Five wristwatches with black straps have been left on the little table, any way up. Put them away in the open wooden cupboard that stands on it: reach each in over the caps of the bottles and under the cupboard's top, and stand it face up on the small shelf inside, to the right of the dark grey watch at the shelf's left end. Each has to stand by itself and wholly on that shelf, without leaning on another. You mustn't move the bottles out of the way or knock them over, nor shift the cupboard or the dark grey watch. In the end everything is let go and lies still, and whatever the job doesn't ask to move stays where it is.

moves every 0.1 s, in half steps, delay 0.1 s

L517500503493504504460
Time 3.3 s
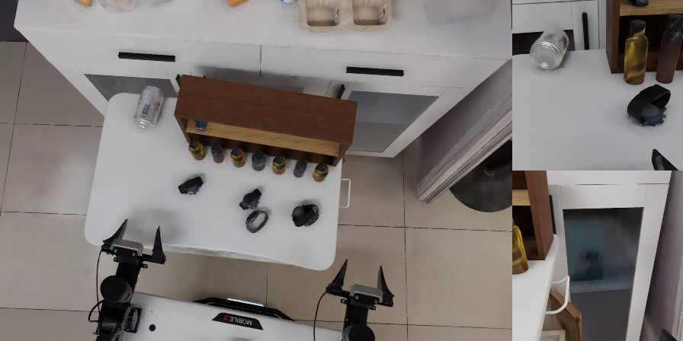C577 R569819262521512597598503479088 L425822287521517596598501479081

L532502508487508507460
L548490512483510511470
L558484517481512515490
L565486518477514517500
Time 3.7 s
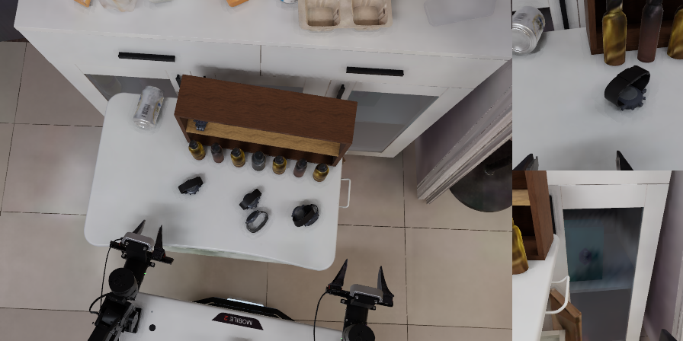C577 R569819262521512597598503479088 L434823289527531591595505470045

L566490520474514517500
L568494518474514517500
L568498515471516516500
L568500515470516518500
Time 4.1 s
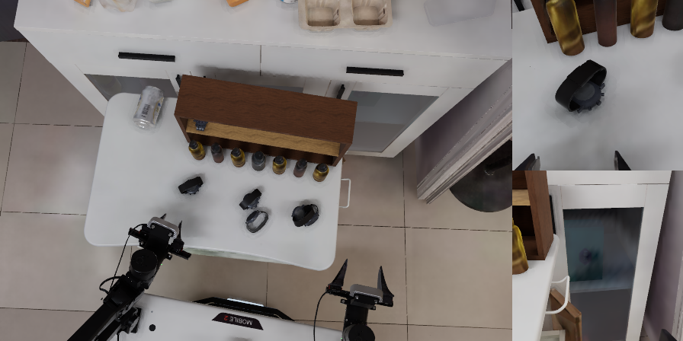C577 R569819262521512597598503479088 L449822293533553578589510456045

L570500513470516518500
L571504510467518518500
L569504508467518518500
L569504508467518518500
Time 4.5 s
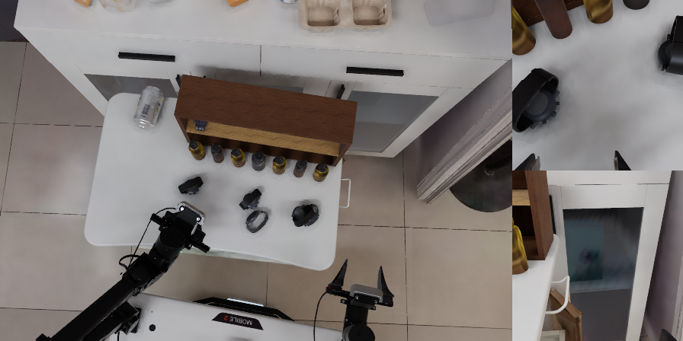C577 R569819262521512597598503479088 L463822296533571561582510444045

L569504508467518518500
L568504507466518519500
L562504504469518519500
L537504498479512512500
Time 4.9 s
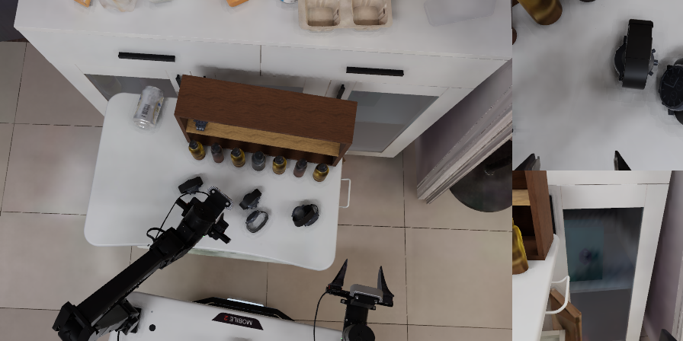C577 R569819262521512597598503479088 L477823299531585543575506434045

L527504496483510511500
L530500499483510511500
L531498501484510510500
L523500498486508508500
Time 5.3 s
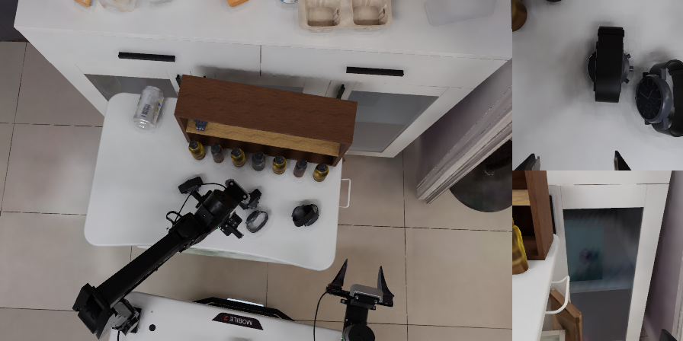C577 R569819262521512597598503479088 L483823300528590532571503430045

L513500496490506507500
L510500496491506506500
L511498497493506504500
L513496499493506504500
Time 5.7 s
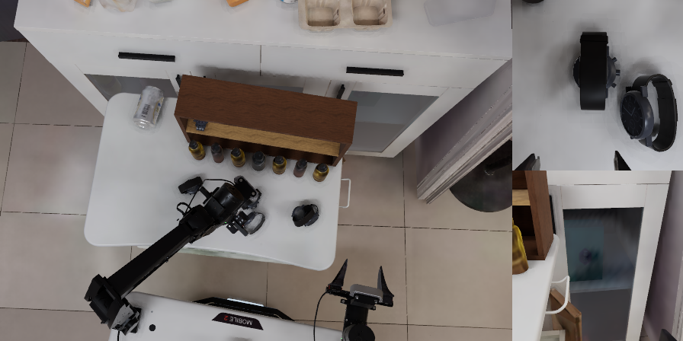C577 R569819262521512597598503479088 L485823300526592528569502428045

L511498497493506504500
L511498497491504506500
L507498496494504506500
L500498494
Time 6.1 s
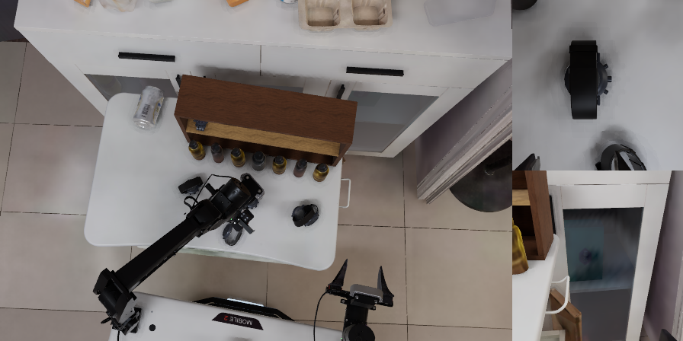C577 R569819262521512597598503479088 L488824301525594524568501426045

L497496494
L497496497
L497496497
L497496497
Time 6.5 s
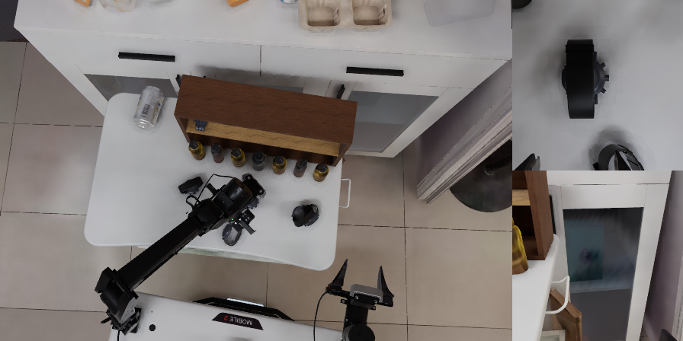C577 R569819262521512597598503479088 L488824300524594523567501426045

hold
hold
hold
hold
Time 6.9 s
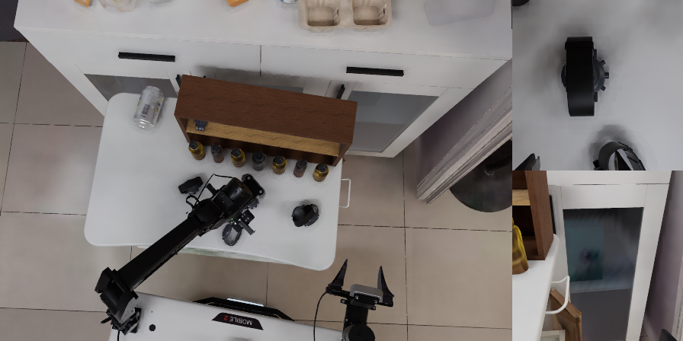C577 R569819262521512597598503479088 L488824300524594523567501426045

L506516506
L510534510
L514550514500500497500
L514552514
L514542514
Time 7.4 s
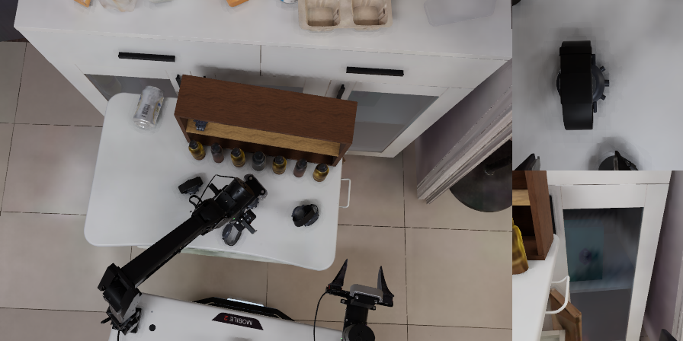C577 R569819262521512597598503479088 L490831302525594522567500425045

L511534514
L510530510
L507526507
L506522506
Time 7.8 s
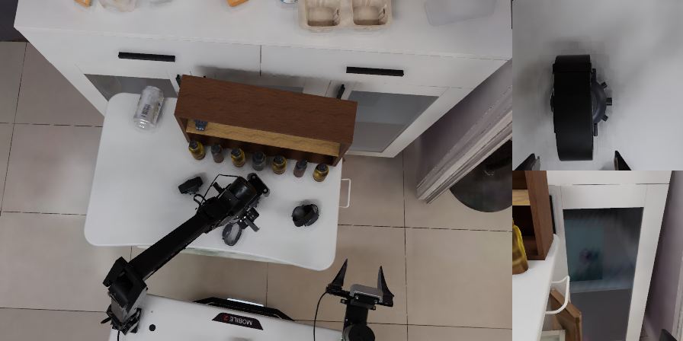C577 R569819262521512597598503479088 L491835303525594523567500425045

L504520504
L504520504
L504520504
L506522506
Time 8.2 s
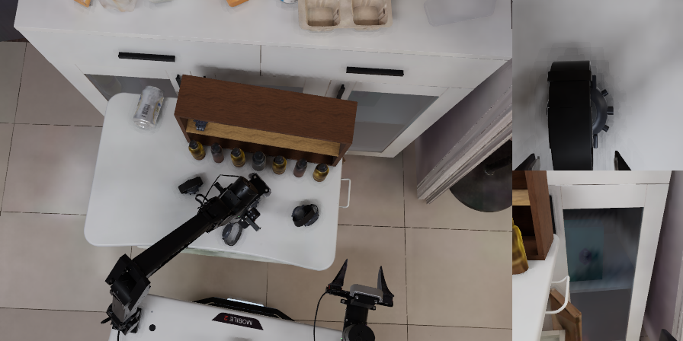C577 R569819262521512597598503479088 L492838304525594523567500425045

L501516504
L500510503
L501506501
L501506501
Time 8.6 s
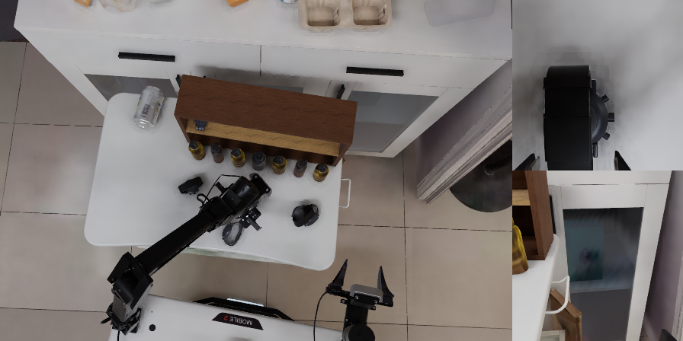C577 R569819262521512597598503479088 L493839304525594523567500425045

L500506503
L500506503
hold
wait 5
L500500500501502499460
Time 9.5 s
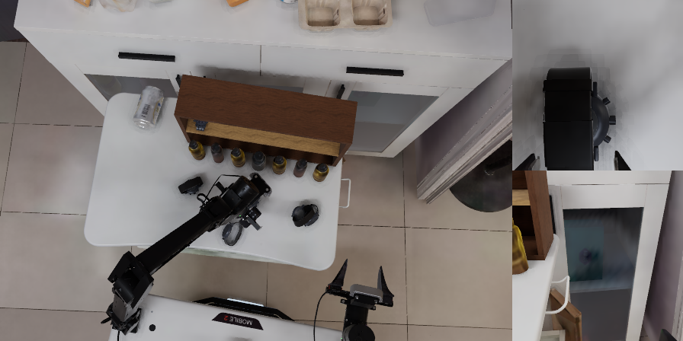C577 R569819262521512597598503479088 L493840304525594523567500425045

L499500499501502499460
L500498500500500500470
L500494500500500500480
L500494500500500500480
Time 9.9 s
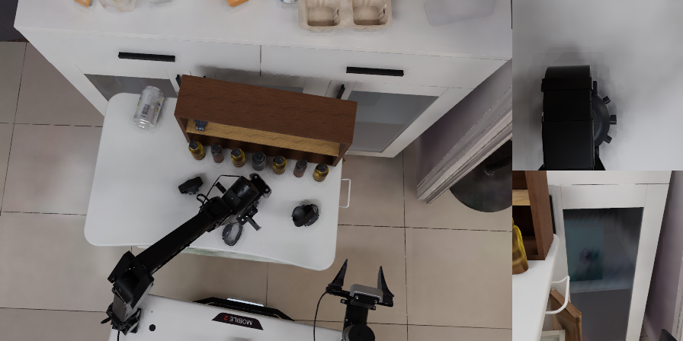C577 R569819262521512597598503479088 L492840304525594522566500425021

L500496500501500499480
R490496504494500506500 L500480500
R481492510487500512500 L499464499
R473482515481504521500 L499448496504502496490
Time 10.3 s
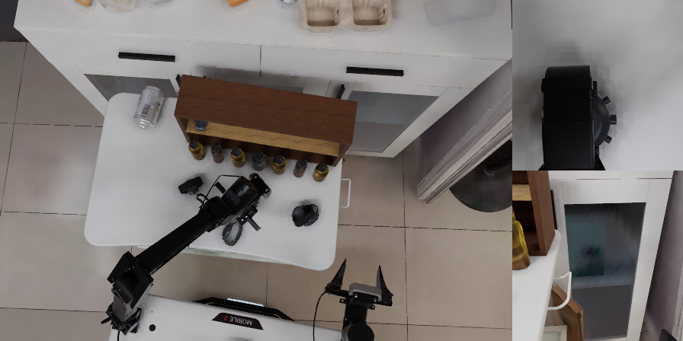C577 R566819264519519596598506479088 L492837304526594523566500425021

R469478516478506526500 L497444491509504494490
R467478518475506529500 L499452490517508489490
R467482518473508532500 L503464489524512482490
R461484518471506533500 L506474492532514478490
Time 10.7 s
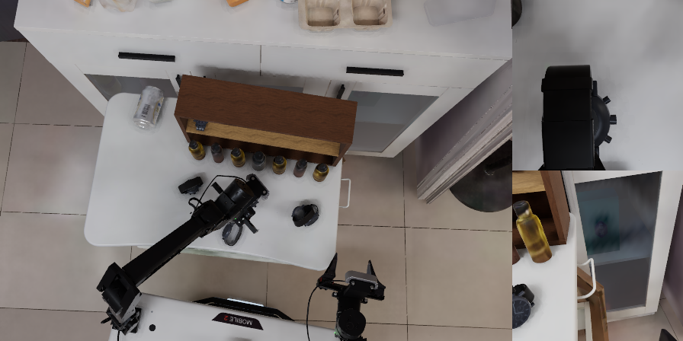C577 R558815268515538591595519476088 L491829301535589531562503422021

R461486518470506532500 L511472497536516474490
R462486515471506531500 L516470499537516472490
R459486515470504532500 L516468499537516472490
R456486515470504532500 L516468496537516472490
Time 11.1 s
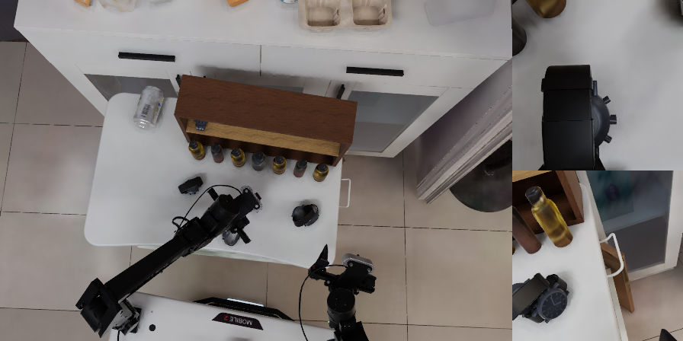C577 R551811271509557582590531468088 L492826299550575544556511418021

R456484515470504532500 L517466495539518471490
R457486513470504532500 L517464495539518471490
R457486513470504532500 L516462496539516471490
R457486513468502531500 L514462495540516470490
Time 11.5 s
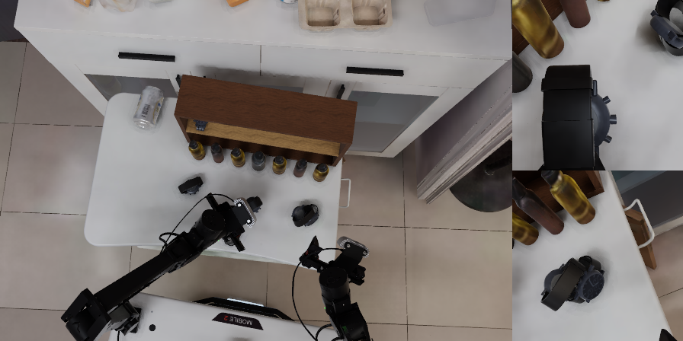C577 R541807275497572569582542461088 L492823297565555552550520416021

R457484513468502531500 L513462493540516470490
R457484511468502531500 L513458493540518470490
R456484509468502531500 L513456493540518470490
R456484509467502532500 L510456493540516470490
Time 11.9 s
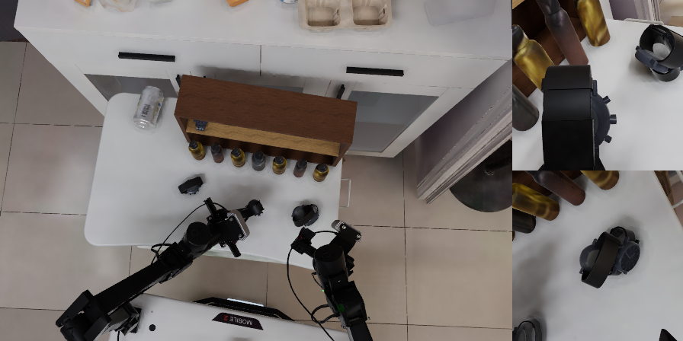C577 R534804278484581556574548452088 L493819295577535554545530416021

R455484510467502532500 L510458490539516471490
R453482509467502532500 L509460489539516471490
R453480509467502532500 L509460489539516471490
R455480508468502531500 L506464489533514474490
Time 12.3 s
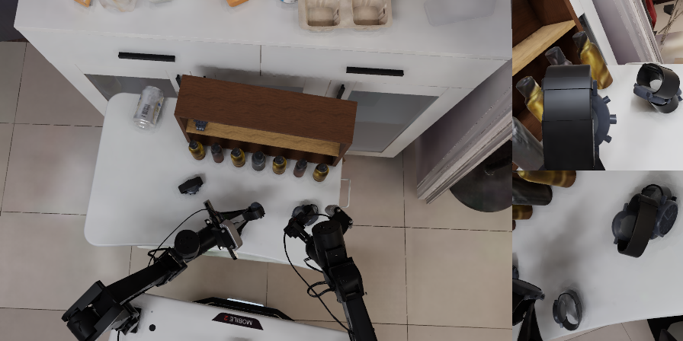C577 R525800282468586540563551442088 L495816293585511551543540419021

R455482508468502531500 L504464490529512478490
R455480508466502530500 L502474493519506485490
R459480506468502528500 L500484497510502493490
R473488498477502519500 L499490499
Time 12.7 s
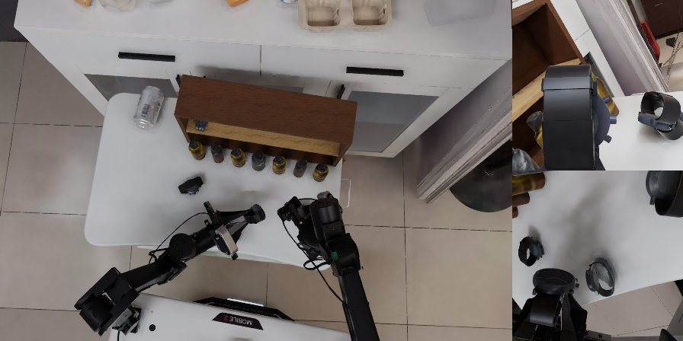C577 R516796286452584524552549430088 L495812292588498547543545422021

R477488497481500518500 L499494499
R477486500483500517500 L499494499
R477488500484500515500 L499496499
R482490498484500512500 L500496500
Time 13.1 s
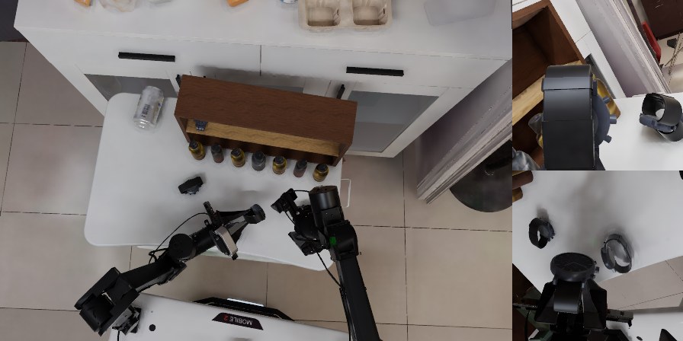C577 R513794287445582517548548426088 L495812292588498547543545422021

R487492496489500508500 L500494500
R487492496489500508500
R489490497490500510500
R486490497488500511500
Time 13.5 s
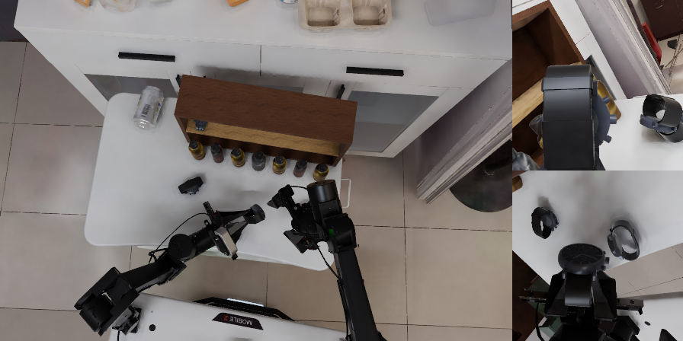C577 R510793288441579513545546424088 L495812292588497547543546422021

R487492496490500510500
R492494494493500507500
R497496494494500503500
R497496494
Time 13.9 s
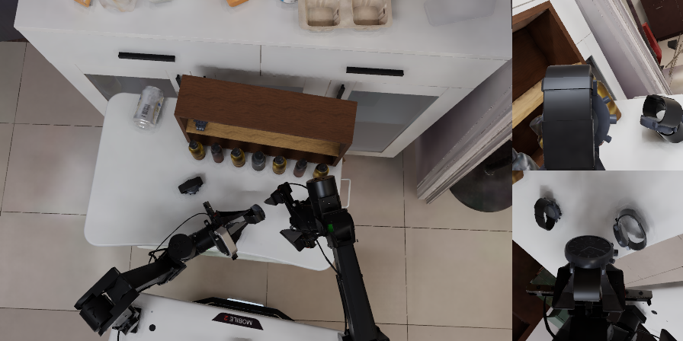C577 R509792289438578510543545422088 L495811292588497547543546422021

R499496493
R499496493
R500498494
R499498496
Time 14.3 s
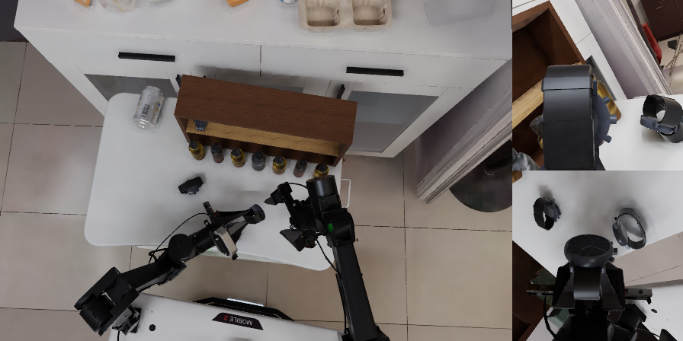C577 R509792288438578509543544421088 L495811292588497547543546422021

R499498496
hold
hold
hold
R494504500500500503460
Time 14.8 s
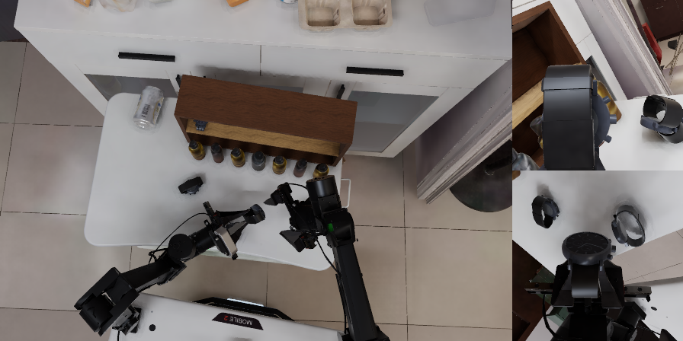C577 R508792288438578509543544421081 L495811292588497547543546422021

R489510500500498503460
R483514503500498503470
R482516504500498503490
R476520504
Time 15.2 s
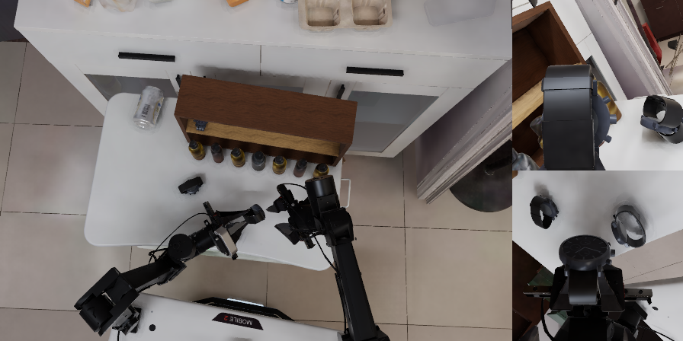C577 R507795288437577508543543421045 L495811292588497547543546422021

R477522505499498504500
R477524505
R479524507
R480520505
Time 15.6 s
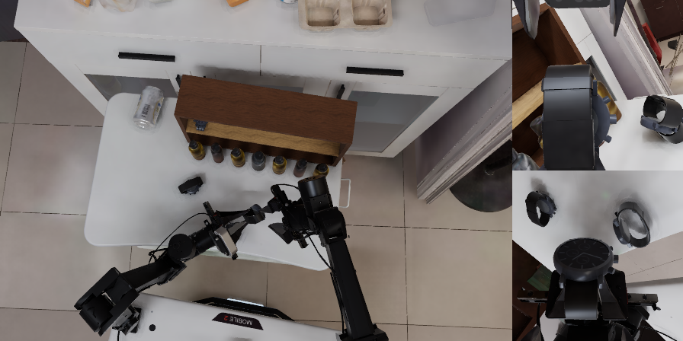C577 R503799289435576507542543421045 L495811292588497547543546422021

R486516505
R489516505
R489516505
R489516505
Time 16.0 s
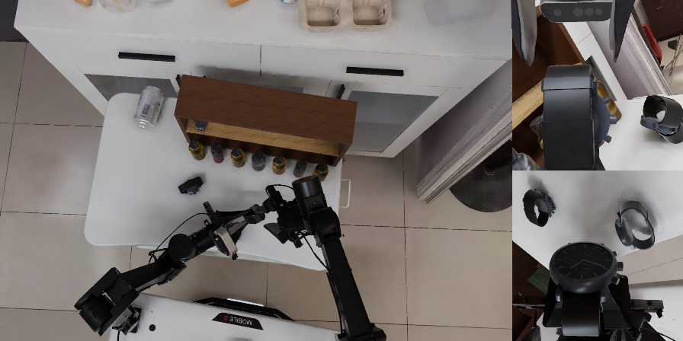C577 R501801289435575507542544421045 L495811292588497547543546422021

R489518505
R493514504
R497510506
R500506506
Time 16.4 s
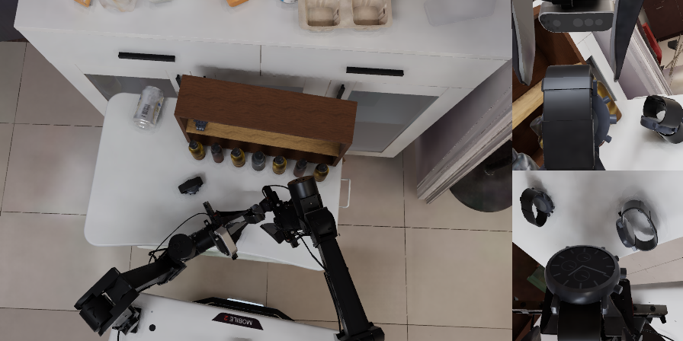C577 R499802289434575506542544421045 L495811292588497547543546422021

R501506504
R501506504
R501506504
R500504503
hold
